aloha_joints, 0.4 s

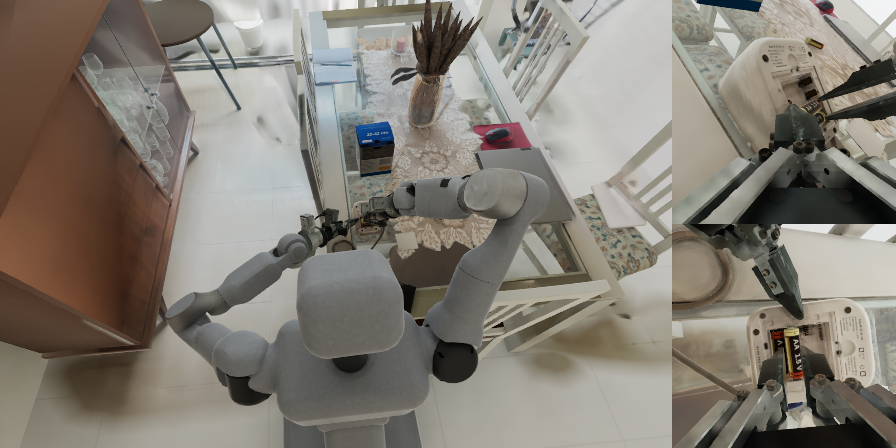R joints -98 -70 41 109 80 1 -15, 517 -128 69, 35 31 -88, 93 0 37, 16. L joints 16 -52 34 -107 -87 19 -16, 531 -92 59, 54 -76 -37, -60 -65 47, 0. Camera -155 23 1143, 53 -3 -85, -9 -100 -3
[0.271, -0.905, 0.599, -1.869, -1.518, 0.340, -0.282, 0.00, -1.705, -1.221, 0.712, 1.895, 1.396, 0.019, -0.253, 0.18]

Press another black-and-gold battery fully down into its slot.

[0.283, -0.908, 0.611, -1.853, -1.502, 0.327, -0.270, 0.00, -1.734, -1.222, 0.710, 1.879, 1.388, 0.026, -0.241, 0.06]
